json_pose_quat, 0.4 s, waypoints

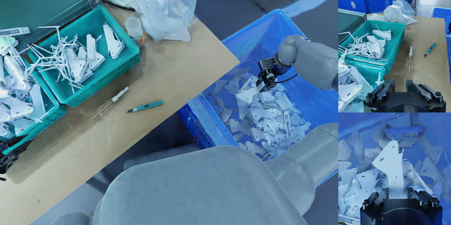R 364 -521 -169, -14 8 -99, 99 2 -14, 33. L 290 361 181, 51 -57 -64, -75 -67 0, 21. Camera 109 -25 857, 23 -6 -97, -23 -97 0
{"right": {"position": [0.364, -0.521, -0.169], "rotation": [0.077, -0.701, -0.709, 0.019], "gripper": 0.033}, "left": {"position": [0.290, 0.361, 0.181], "rotation": [0.172, 0.827, -0.370, 0.387], "gripper": 0.021}}

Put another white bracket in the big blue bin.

{"right": {"position": [0.360, -0.527, -0.222], "rotation": [0.074, -0.714, -0.696, 0.027], "gripper": 0.011}, "left": {"position": [0.290, 0.361, 0.180], "rotation": [0.171, 0.827, -0.371, 0.386], "gripper": 0.022}}
